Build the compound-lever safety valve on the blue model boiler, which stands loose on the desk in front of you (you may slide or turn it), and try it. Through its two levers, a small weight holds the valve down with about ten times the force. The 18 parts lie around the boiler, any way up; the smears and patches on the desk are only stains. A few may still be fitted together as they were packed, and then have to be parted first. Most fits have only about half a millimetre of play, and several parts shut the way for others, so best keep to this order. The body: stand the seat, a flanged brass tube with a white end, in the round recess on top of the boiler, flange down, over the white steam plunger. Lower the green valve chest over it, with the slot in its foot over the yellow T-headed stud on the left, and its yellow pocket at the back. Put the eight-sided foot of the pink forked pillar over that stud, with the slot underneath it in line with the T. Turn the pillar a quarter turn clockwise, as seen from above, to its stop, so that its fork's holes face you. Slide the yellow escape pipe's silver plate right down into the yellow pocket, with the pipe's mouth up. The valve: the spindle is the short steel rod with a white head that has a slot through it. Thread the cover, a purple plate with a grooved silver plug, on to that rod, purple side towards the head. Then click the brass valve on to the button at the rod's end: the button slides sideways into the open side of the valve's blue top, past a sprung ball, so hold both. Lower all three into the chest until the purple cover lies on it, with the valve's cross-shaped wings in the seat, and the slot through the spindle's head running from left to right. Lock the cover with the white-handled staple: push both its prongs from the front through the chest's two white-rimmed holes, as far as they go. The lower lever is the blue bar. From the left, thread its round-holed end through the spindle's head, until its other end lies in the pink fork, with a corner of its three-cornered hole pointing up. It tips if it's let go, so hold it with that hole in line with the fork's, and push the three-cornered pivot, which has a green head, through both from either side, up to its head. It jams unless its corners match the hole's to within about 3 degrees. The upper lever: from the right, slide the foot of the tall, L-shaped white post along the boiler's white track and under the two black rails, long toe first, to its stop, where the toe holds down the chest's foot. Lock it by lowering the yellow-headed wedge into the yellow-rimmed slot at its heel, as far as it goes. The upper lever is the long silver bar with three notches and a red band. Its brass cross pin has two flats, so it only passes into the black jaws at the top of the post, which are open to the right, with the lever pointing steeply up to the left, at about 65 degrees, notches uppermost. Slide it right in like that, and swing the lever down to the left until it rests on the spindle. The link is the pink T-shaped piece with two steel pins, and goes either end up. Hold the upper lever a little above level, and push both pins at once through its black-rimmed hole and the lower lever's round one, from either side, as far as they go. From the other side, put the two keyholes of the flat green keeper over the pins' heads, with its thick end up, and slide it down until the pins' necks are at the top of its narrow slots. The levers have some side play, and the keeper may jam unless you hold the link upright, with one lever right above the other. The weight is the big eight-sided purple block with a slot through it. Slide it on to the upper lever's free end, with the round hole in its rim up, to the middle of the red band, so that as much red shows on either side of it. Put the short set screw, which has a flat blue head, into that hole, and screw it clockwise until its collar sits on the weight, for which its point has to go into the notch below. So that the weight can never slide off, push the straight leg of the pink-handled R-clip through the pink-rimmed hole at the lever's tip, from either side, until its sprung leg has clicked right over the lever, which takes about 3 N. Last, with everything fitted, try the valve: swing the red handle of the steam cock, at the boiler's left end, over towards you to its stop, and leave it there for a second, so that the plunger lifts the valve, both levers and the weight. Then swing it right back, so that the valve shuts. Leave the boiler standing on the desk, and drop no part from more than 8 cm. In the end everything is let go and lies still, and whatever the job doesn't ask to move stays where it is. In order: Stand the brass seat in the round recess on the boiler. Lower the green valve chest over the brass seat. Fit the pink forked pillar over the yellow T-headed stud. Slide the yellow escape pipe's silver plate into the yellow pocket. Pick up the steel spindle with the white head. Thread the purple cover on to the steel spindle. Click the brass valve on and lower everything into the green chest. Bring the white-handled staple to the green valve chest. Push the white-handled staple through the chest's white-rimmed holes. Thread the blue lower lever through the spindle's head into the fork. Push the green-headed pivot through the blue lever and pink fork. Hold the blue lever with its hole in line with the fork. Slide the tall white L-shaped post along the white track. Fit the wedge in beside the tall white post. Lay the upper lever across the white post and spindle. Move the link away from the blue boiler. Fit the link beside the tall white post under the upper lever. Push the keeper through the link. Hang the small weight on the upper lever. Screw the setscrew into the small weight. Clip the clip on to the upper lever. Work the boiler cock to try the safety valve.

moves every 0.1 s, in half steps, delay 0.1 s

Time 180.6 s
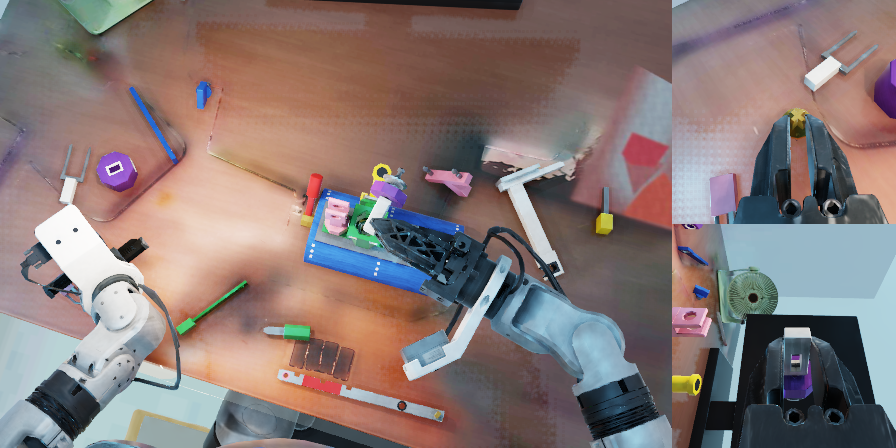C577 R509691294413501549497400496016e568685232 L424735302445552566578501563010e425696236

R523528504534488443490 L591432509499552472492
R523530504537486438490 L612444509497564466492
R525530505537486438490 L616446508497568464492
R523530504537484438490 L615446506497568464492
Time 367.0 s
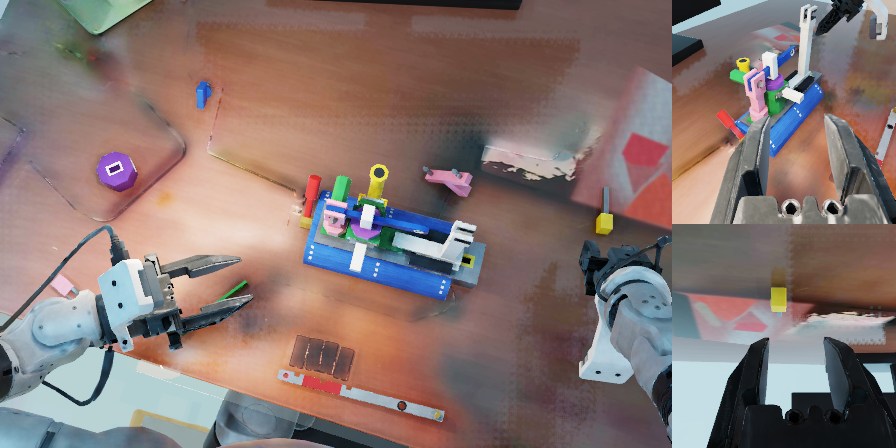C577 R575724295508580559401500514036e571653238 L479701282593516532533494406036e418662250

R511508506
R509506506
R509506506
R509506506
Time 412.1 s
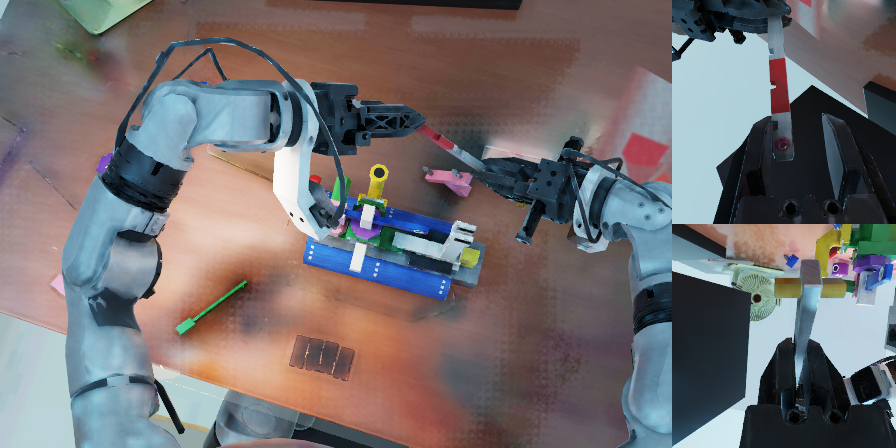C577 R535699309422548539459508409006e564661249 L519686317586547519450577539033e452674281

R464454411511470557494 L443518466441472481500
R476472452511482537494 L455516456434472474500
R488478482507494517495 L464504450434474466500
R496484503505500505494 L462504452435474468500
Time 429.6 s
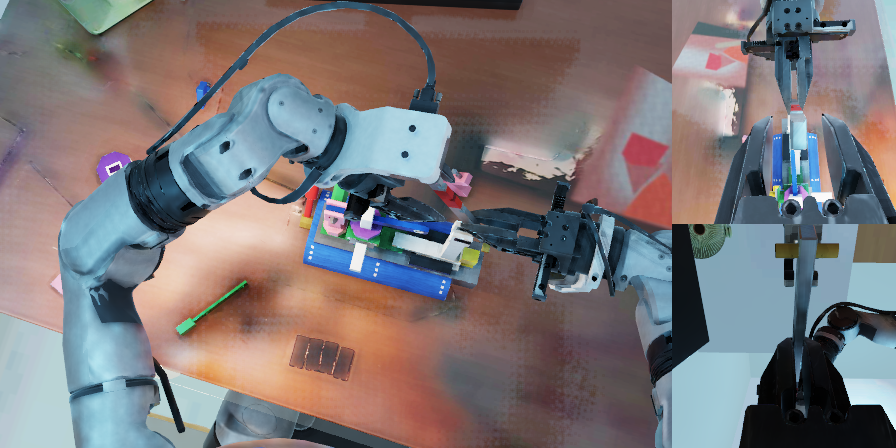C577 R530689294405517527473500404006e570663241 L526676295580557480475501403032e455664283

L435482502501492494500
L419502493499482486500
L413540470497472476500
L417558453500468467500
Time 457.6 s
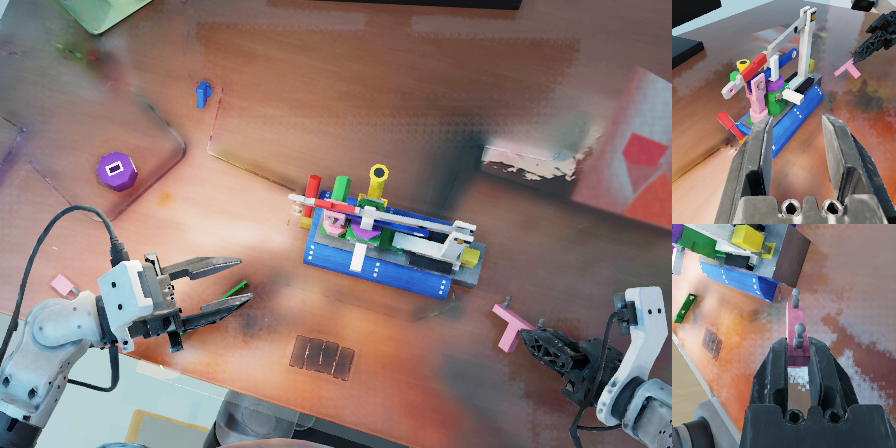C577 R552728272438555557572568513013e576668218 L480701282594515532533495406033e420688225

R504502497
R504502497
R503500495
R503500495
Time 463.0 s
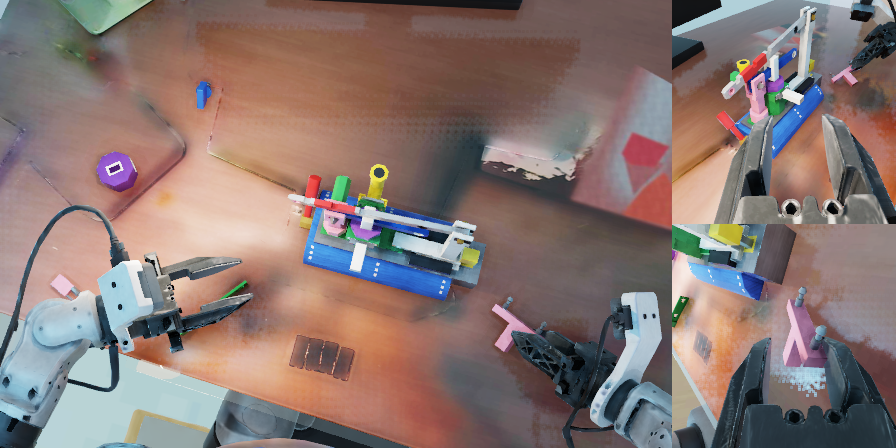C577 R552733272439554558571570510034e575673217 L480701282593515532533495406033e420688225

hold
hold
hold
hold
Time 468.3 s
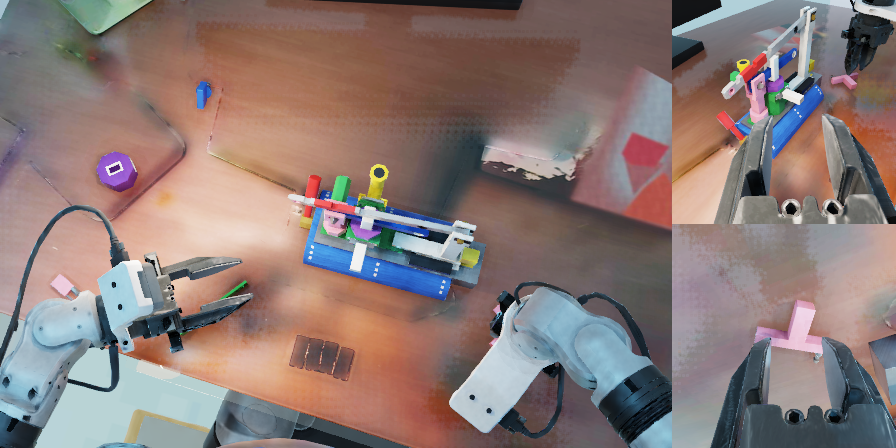C577 R549732269499600501423499564034e572670234 L480701282593515532533495406033e420688225

R498512500498506498500
R500510498
R502512498500504500500
R500512498
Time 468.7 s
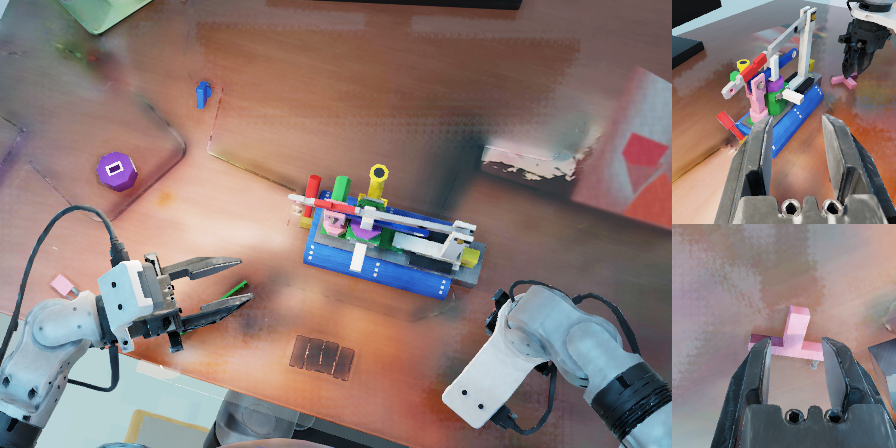C577 R548734270500600500425500566034e572672235 L480701282593515532533495406033e420688225

R500512500
R498512500500504500500
R500512498
R500510498
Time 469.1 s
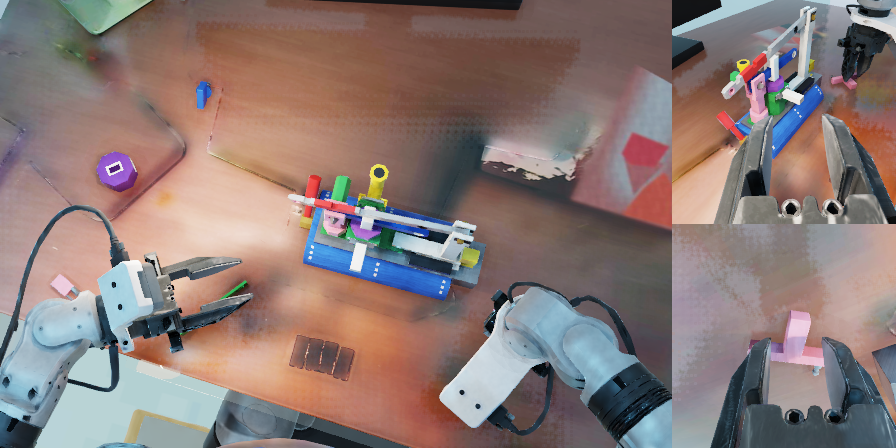C577 R548736270500600501426499567034e572673235 L480701282593515532533495406033e420688225

R500510498
R500510498
R502512498
R502512498
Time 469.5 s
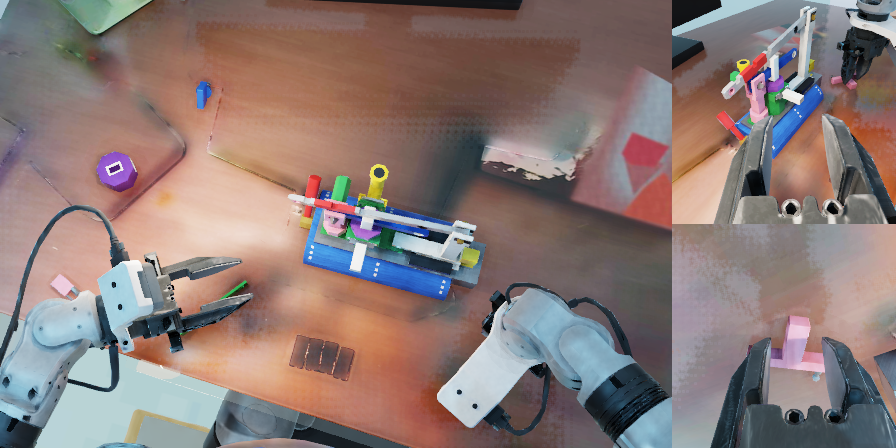C577 R548737270500600501426499567034e571674235 L480701282593515532533495406033e420688225

R502512498
R500512498
R500508498498502500466
R500506498498502500466
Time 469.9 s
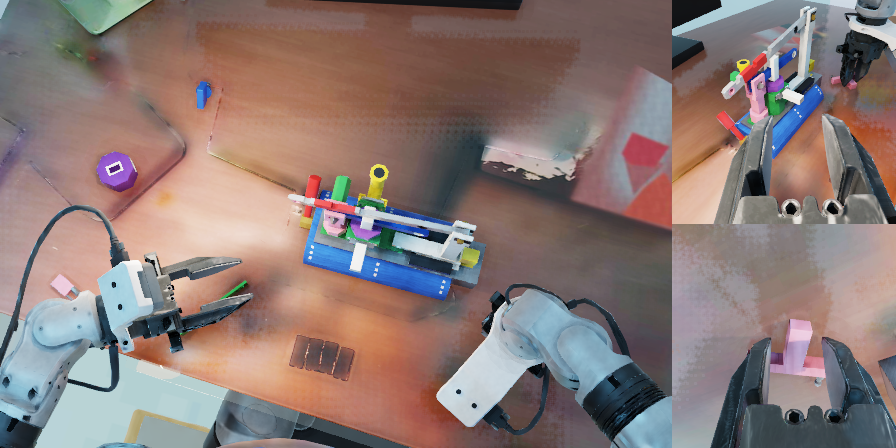C577 R548738270500600501426499568034e571674235 L480701282593515532533495406033e420688225

R502504498498502500480
R500502498498500500487
R500502498498500500487
R500502498500500500487
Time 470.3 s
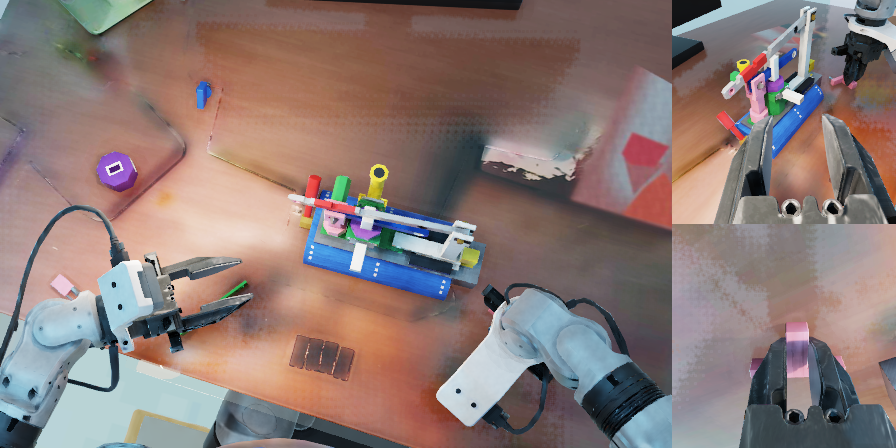C577 R548739270500600501426500568014e571675235 L480701282593515532533495406033e420688225

hold
hold
R499502496
R499502496
hold
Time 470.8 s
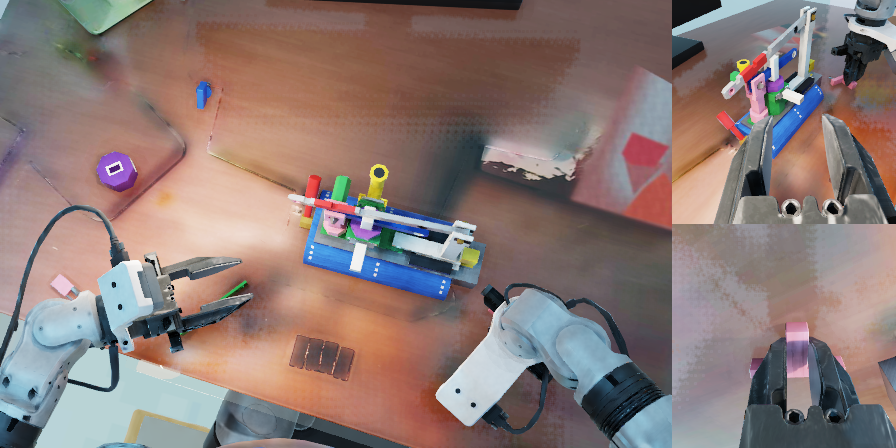C577 R548739270500600501426500568014e571675235 L480701282593515532533495406033e420688225

R502502498
R502502498
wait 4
R504468491501500506490 L518500511501510514495
R509434486506498511490 L537498521501520526495
R510422467519488537490 L557498534500530541500
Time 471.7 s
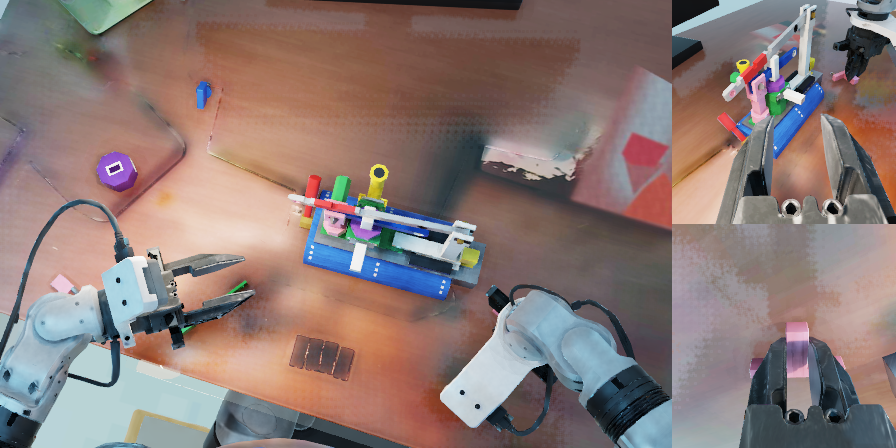C577 R550736269500600502427499568014e572672233 L481701283594519529530498405030e420687230

R514430457529482555490 L566502538499534547500
R502440459536476568490 L567506540496536554500
R483442475540472572490 L563516539493534556500
R474446491540474568490 L560524537490534561500
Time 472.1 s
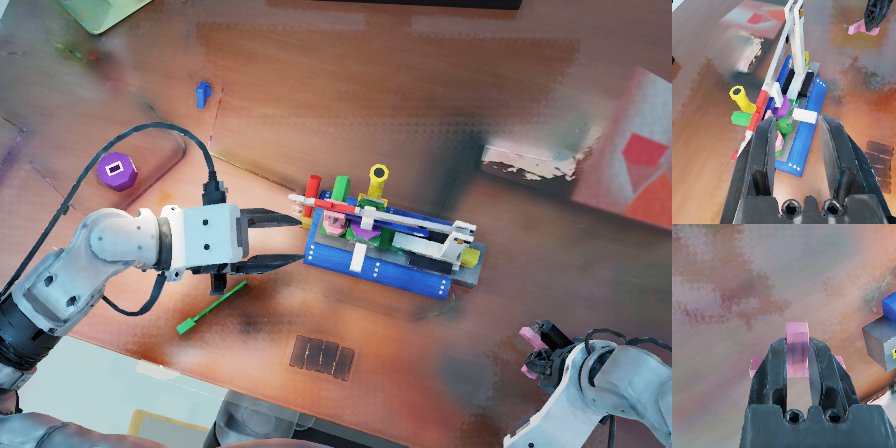C577 R553725262468593517428465560014e576661219 L495696291590542509505510401028e423681254

R467448500539476566490 L557534542490532565500
R456450517537478566490 L545530542493526558500
R450454524537480564490 L530530541494520552500
R436456539537480564490e496570523 L512516530498510531500
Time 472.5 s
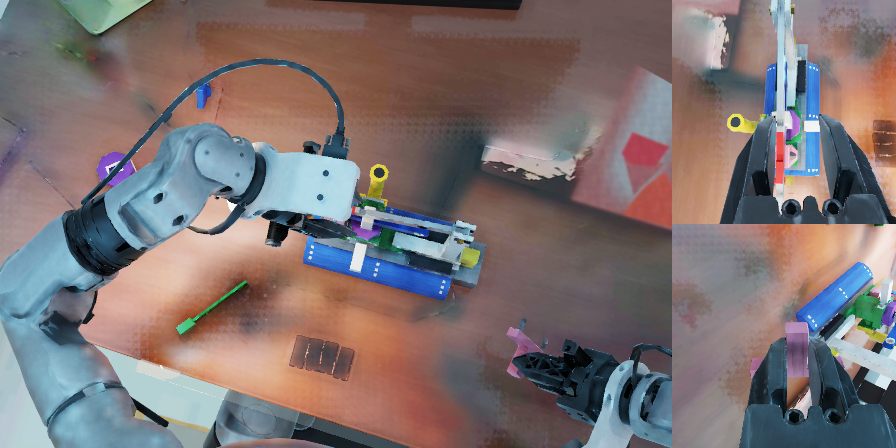C577 R548718262435570529441430540014e576661216 L507697296574566490481507402028e438676275

R430458546537482562490e488580533 L500508520501502516500
R415460565536484560490 L496500511
R407464577535486554490 L502490508
R411472574530488547490 L503488507
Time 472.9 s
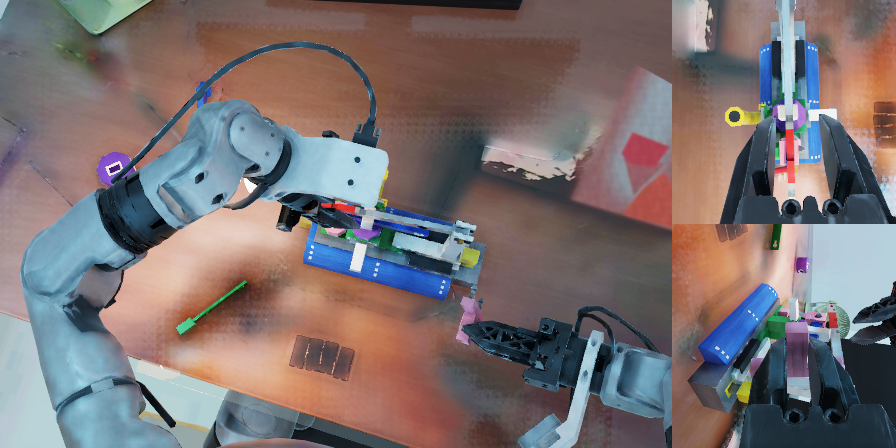C577 R530710272408526530477404513014e573677224 L507701298563576484476500403028e445673279

R421478564524492540490 L503486507
R458492537512496522490 L504486509
R485496517506500509490 L504486509
R501498506 L504486509
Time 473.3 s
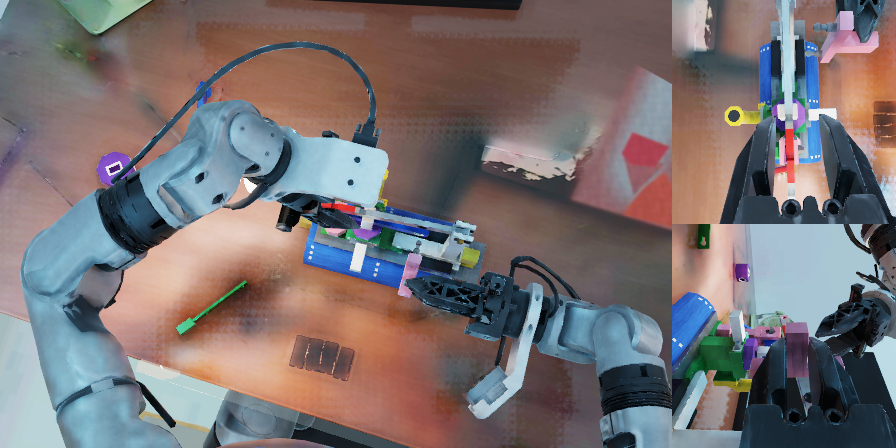C577 R518707282404502527498400500014e566685235 L507701298563576484476500403028e445673279

R496494503 L503486507506498497500
R496494503 L505486507506498497500
R496494501 L505488505
R496494501 L503490506
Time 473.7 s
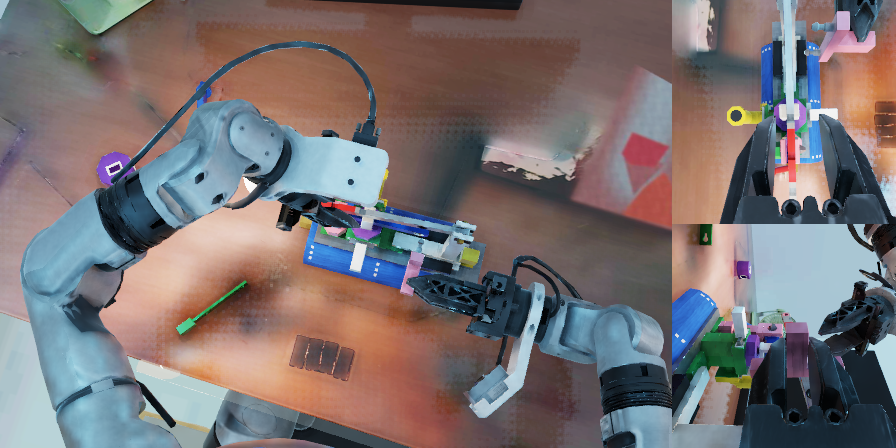C577 R519707282404502527497400499014e566685235 L507701298563576485476501403028e445673279

R496494501 L503490506
R496492503 L503490506
R496492503 L503490506
R496494503 L503490506
R496492503 L503490506
R496492503 L503492506
R496492503 L503494504
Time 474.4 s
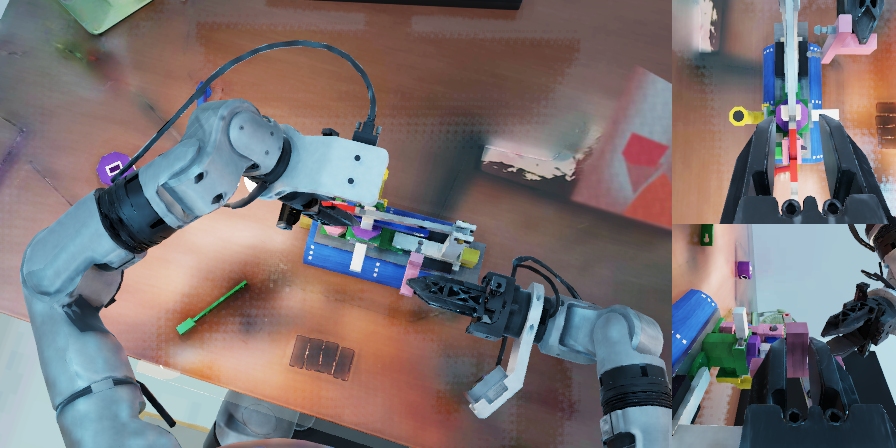C577 R518708282404503527497400499014e566685235 L508700299564576486476502403028e445672279

R496492503 L500496502
R496492503
R496492503
R496492503
R496492503
R496492503
R498494500
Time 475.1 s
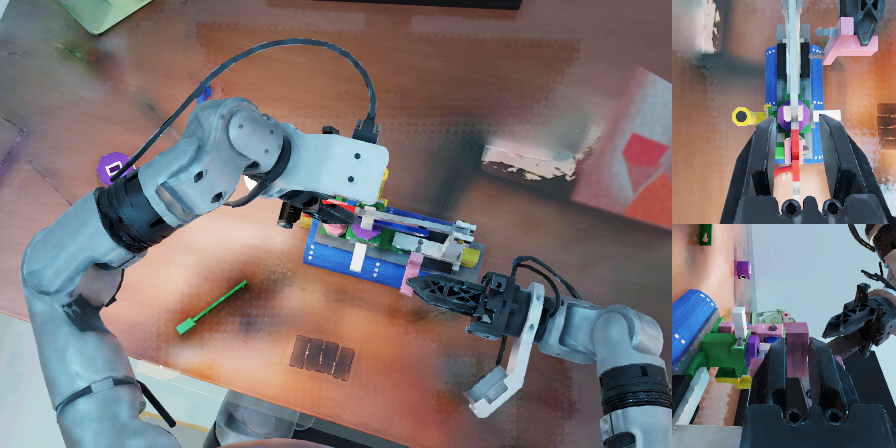C577 R518707282404502527498400499013e566685235 L508700299564576486477502403028e445672279

hold
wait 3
L506506499
L512512498
L514518497
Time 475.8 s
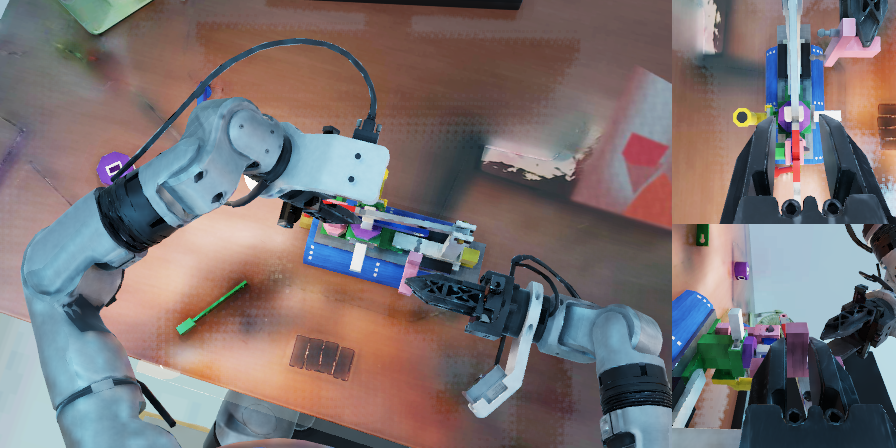C577 R518707282404502527498400499013e566685235 L508699299564576487477503403028e445672279

L511520496
L509522496
L509520496
L507520497
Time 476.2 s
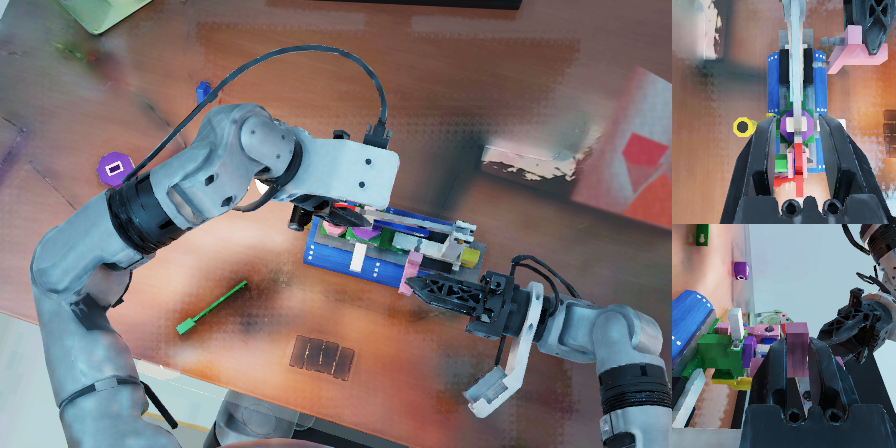C577 R518707282404502527498400499013e566685235 L511701299565575487476504403028e446674279

L506518497498500502494
L506518497498500502494
L507516497498500502488
L507518497498500500490
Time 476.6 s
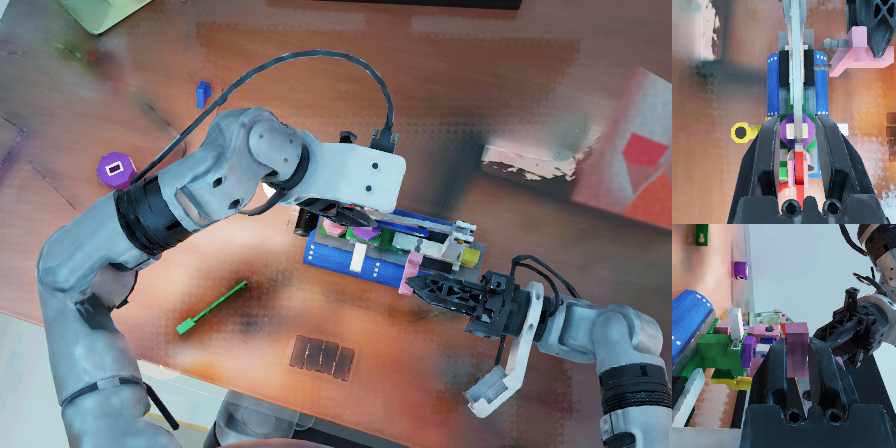C577 R518707282404501527498400499013e566685235 L512703299564576487476504403021e447675280

L507518497498500500494
L506516497
L506514497
L506516497
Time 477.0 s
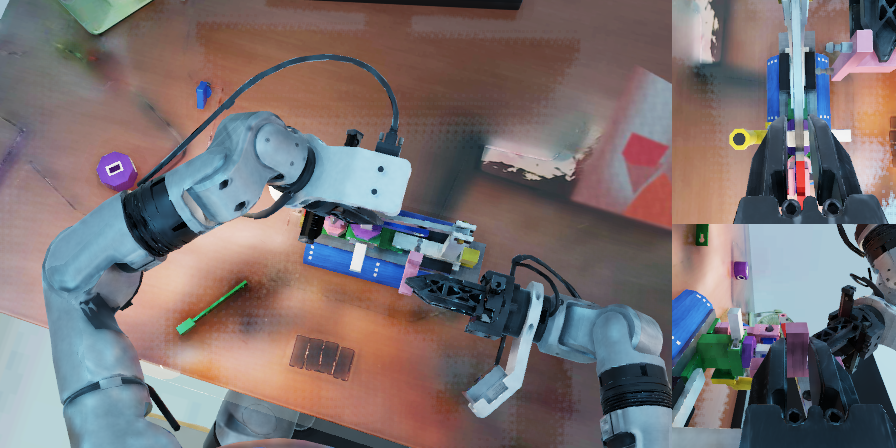C577 R518707282404501527498400499013e566685235 L513704298565575487476504403014e448675280

L506516497
L507516497
L506516497
L503514495
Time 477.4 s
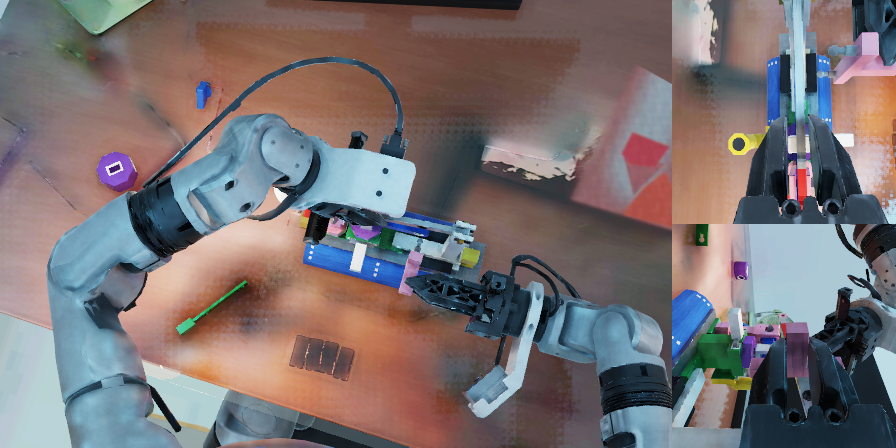C577 R518707282404501527498400499013e566685235 L514706298565575487476504403014e449676280

L501512496
L501510496
L499508496
L499508496
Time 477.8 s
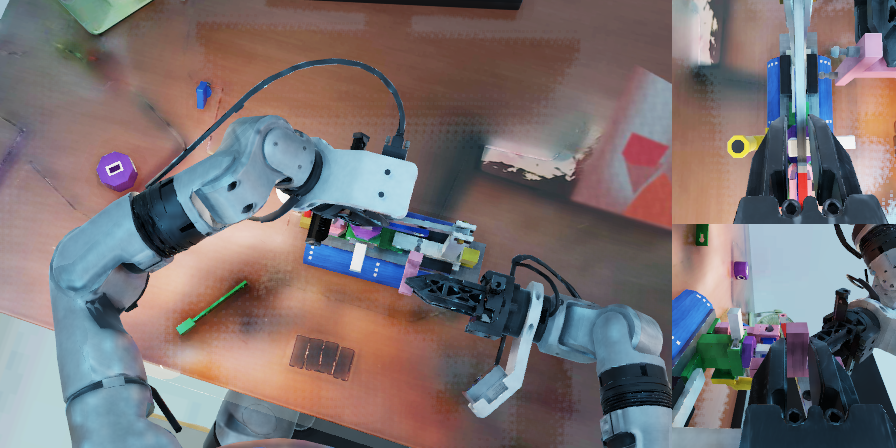C577 R518707282404501527498400499013e566685235 L515706298565575487476504403014e449677280

L499508496
L499508496
L499508496
L499508496
L499506496
L500504498
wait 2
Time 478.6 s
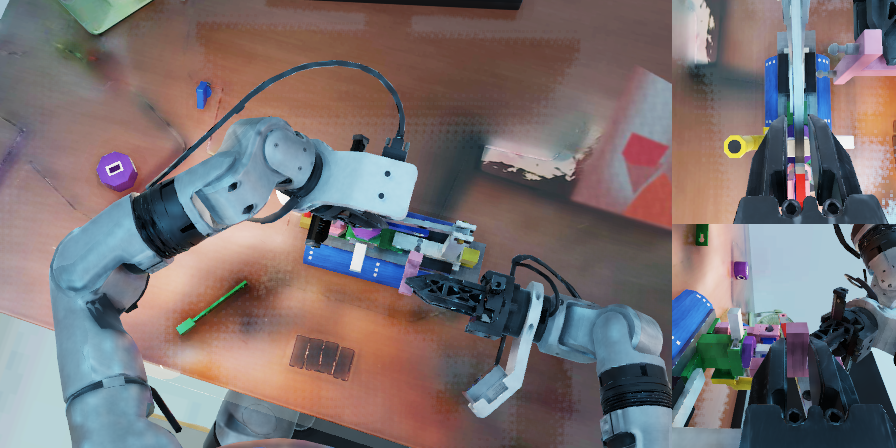C577 R518707282404501527498400499013e566685235 L515707298564576487476503403014e449677280

L502502498500500500495
L502502498500500500495
L502500498500500500494
L500500500500500500495
L500500500500500500495
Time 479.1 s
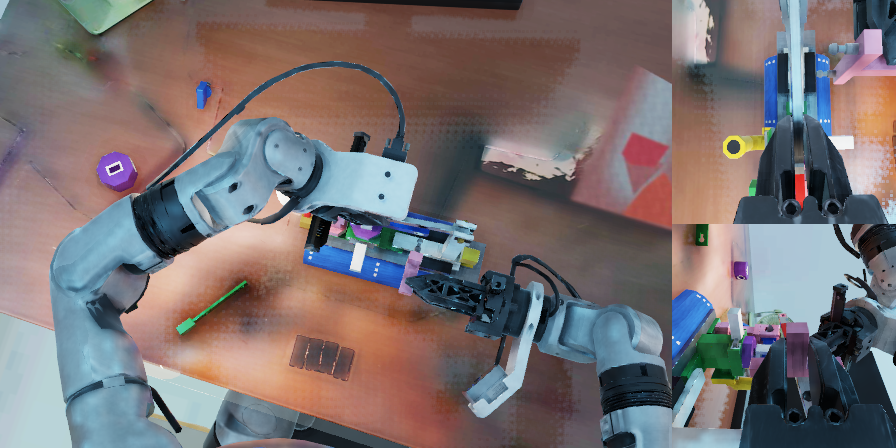C577 R518707282404501527498400499013e566685235 L515707298564576487476503403006e449677280

hold
hold
L500500500500500500504
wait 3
L500494500500502510500
L498488500502502520500
L496484501503500526500
L494484501503500526500
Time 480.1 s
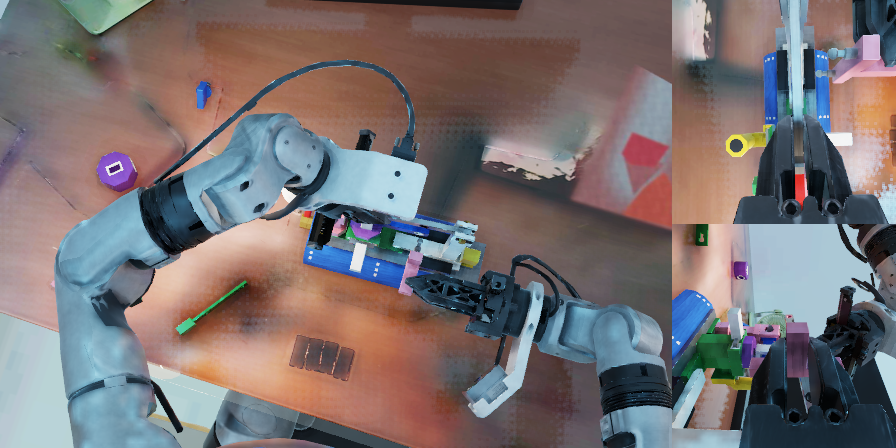C577 R518707282404501527498400499013e566685235 L515706298559580487475503403006e452674281

L494484501503500526500
L494484503503500526500
L494488503501498518500
L496494503502498508500
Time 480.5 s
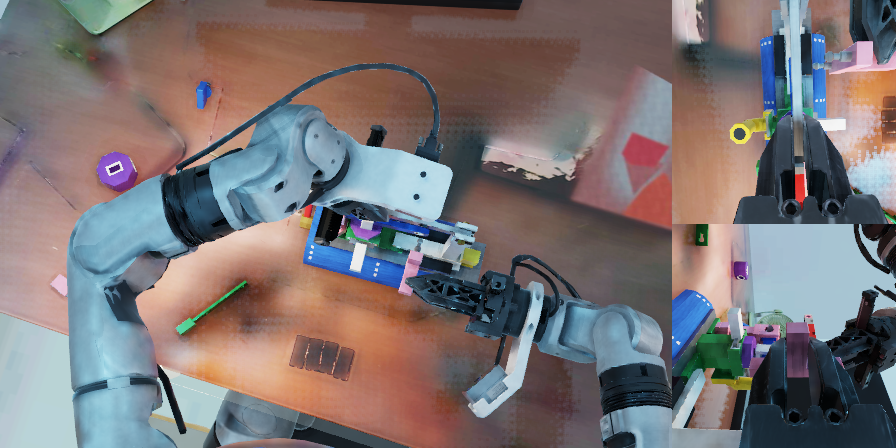C577 R518707282404501527498400499013e566685235 L514703298546588488474501404006e456668283

hold
hold
hold
hold
R501502504
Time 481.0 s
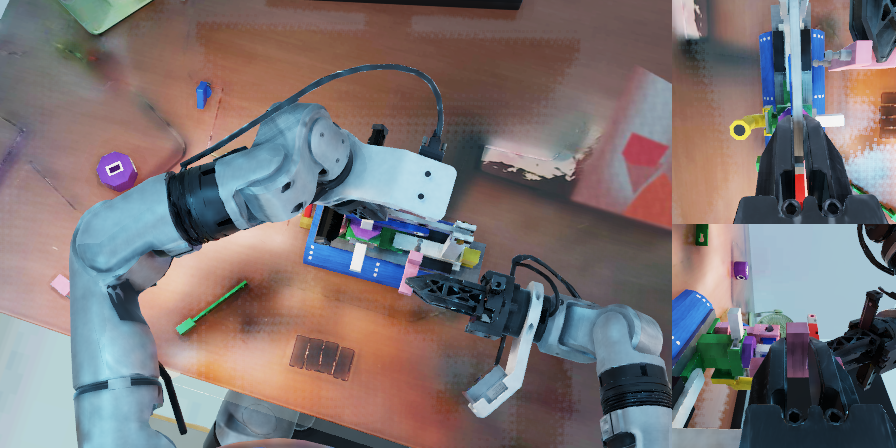C577 R518707282404501527498400499013e566685235 L514703298544589489474500403006e457667283

R502502508500498500490
R504504509
R501508506
R501508504496496499490
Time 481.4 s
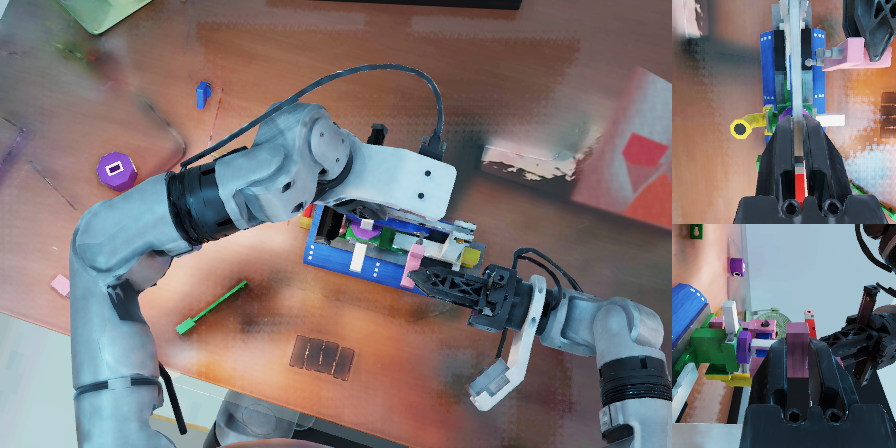C577 R519706284404501527499400497013e566685237 L514703298544589489475501403006e457667283

R500508502
R501510504
R501508504
R501506504
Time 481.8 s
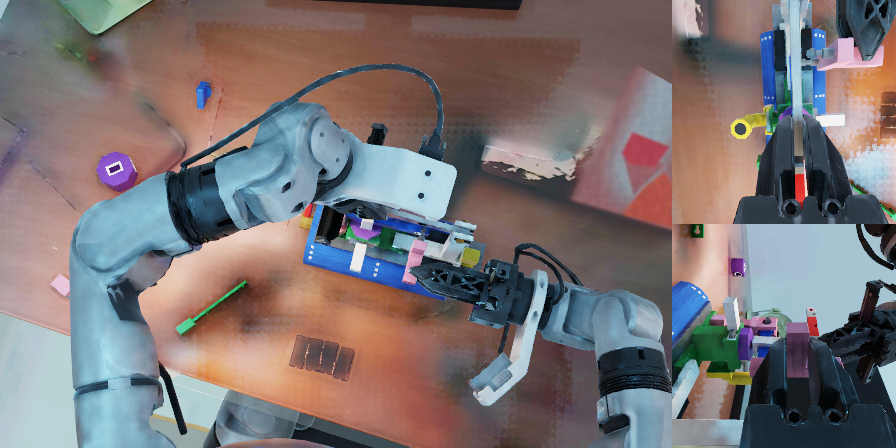C577 R519706285403500526499400498013e565684238 L514703298544589489475501403006e457667283

R500506500
R498506498
R497506496
R498506498
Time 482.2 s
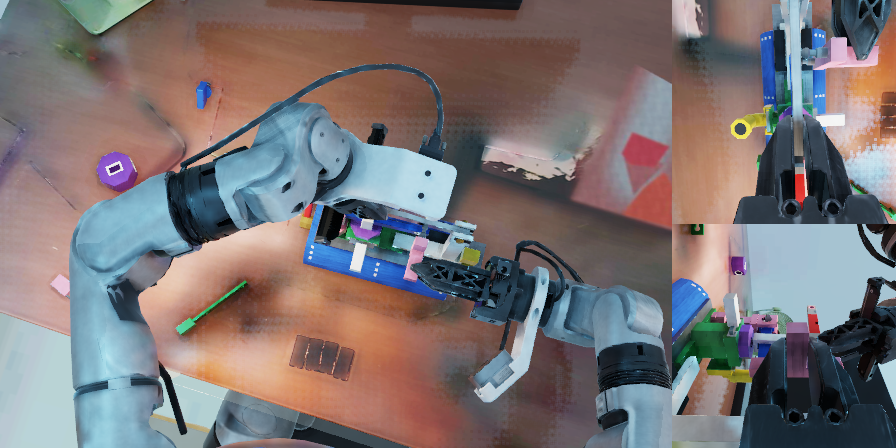C577 R519706285403501526499400498013e565684239 L514703298544589489475501403006e457667283

R498506498
R498506498
R497506496
R497504496
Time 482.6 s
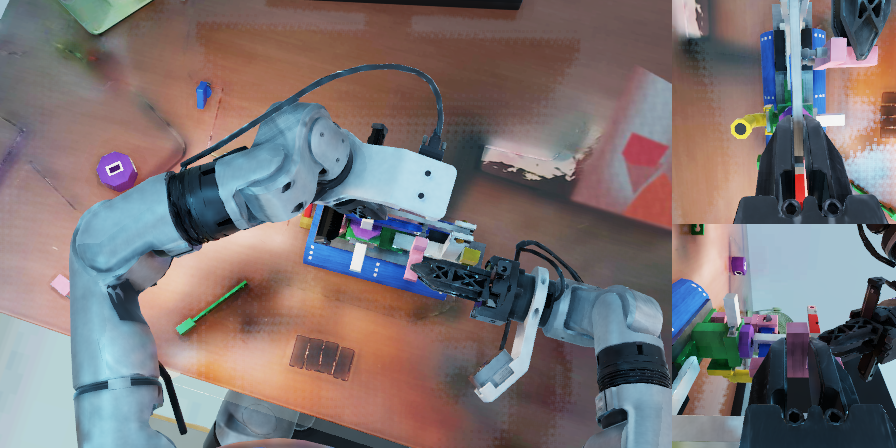C577 R519706285403501526499400499013e565684239 L514703298544589489475501403006e457667283

R497504496
R498504498
R498504498
R498504498
R498504498
R498504498
R498504498
R498504498
R498504498
R498504498
R498504498
R498504498
R500504498
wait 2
R500502502
R501502504498498498490
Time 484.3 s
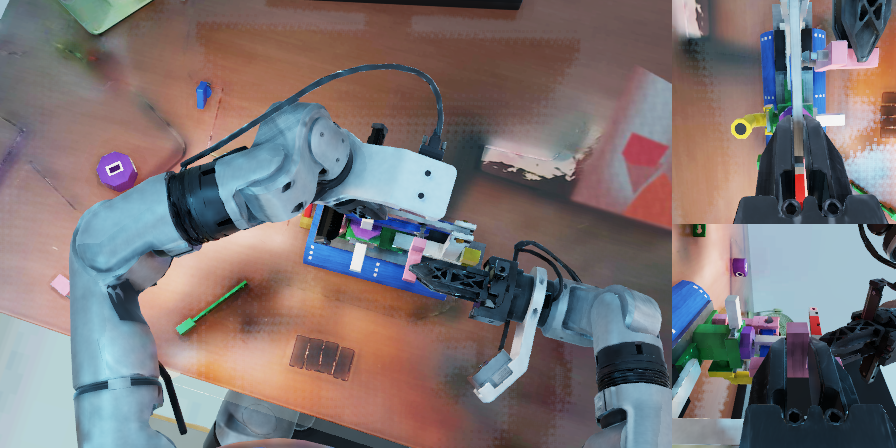C577 R519707285403501526499400499013e564684239 L514703298544589489475501403006e457667283

R501500504
R501500506
R501500506
R502502510
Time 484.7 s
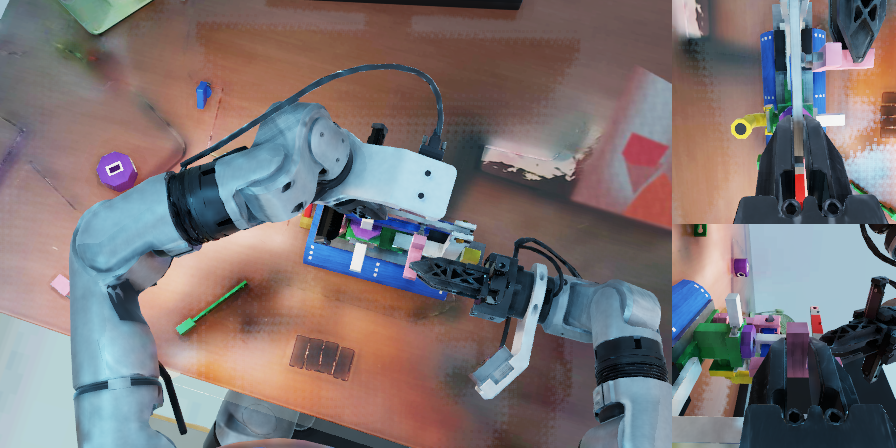C577 R519707286403502525498400500013e564684241 L514703298544589489474501403006e457667283

R504500509
R503502507
R503502506
R503500507
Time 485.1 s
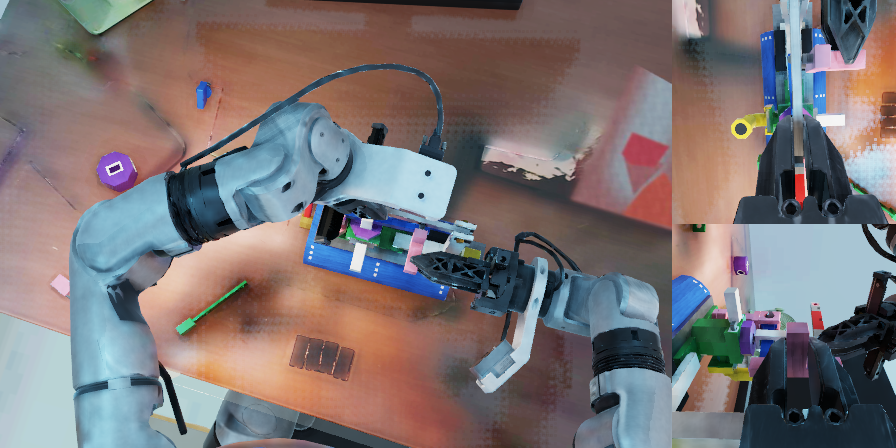C577 R519707287403502525498400500013e563683243 L514703298544589489474501403006e457667283

R503500506
R501502506
R502500508
R503502507
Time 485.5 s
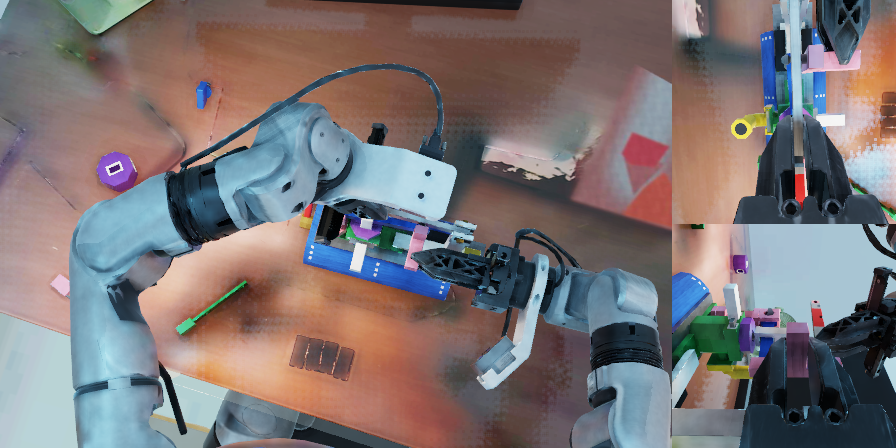C577 R520707288403501525499400500013e562683244 L514703298544589489474501403006e457667283

R503502506
R503502507
R503500506
R503502506
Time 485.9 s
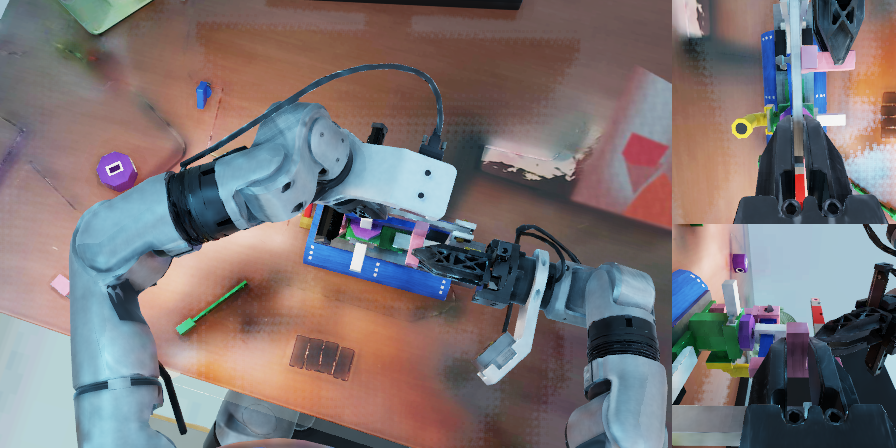C577 R520707289403501524499400501013e561682246 L514703298544589489475501403006e457667283

R500500500500500500490
hold
hold
hold
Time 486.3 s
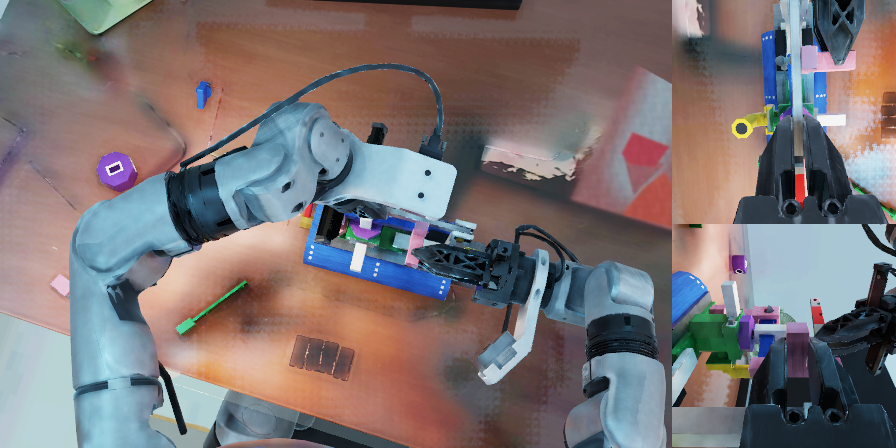C577 R520707289403501524500400501013e561682246 L514703299544589489475501403006e457667283

L500502500498500500521
L500502500498500500521
L500500502500500500513
hold
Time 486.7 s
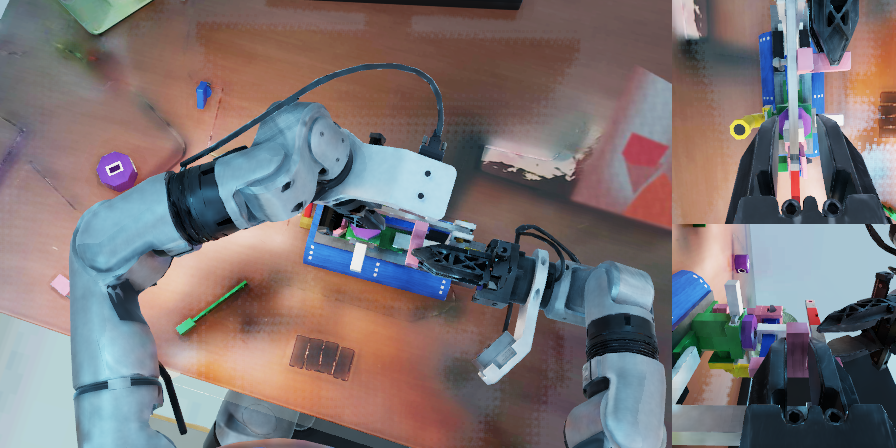C577 R520707289403502524498400501013e561682246 L514703298544589488474500403025e457667283

hold
hold
hold
hold
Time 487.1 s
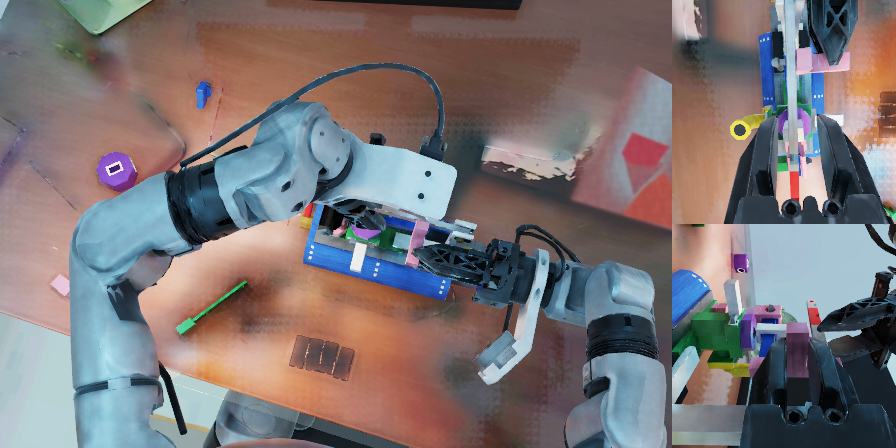C577 R520707289403502524499400501013e561682246 L514702298544589488473500404026e457666283

hold
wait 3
R501498504500498500490
R501500506
R503504507502498498490
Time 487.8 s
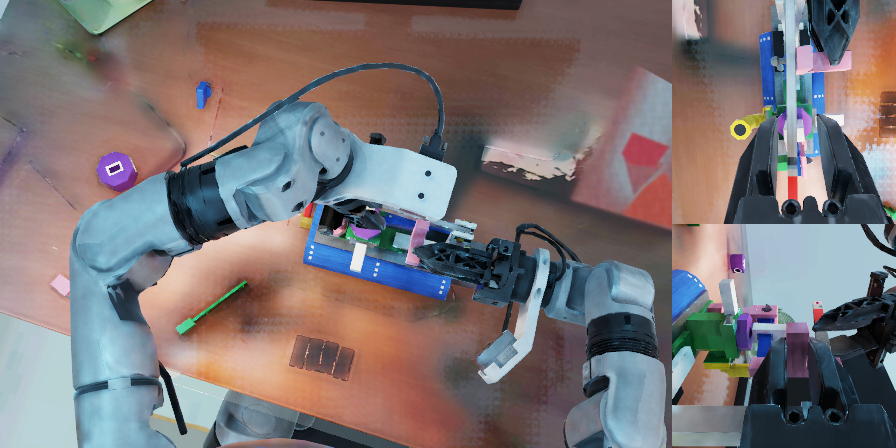C577 R520706290403500524500400501013e561682246 L514703298544589488474500404026e457667283

R501506506504500497490
R499506504503504495490
R498504502
R496500503498504498490
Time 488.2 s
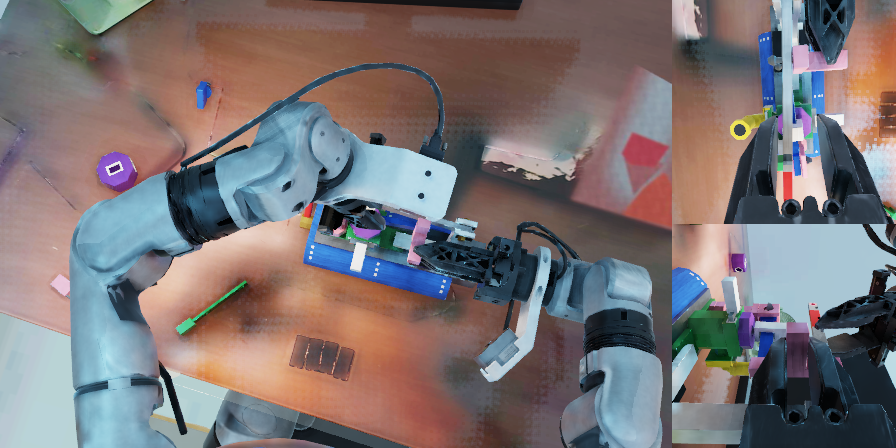C577 R520707290403501524499400500013e560682247 L514703298544589488474500404026e457667283

R497498505
R499496504496498503490
R499498504
R500498502502494500490
